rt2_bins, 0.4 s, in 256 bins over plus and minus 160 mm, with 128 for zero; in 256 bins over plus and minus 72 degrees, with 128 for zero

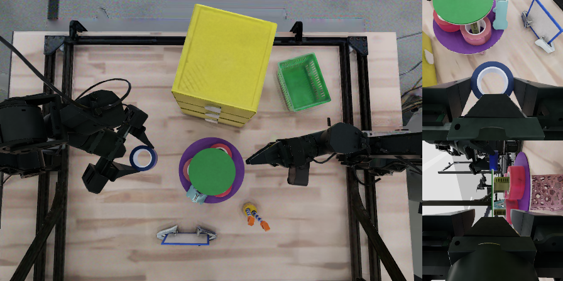R -3 -103 157, -25 97 0, -1 0 -100, 53. L 4 153 162, -31 -52 -79, -86 50 1, 58. Camera 1 3 699, 8 -2 -100, 0 -100 2

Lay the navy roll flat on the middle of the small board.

0 128 128 128 128 128 128 82 128 128 145 128 128 128 110
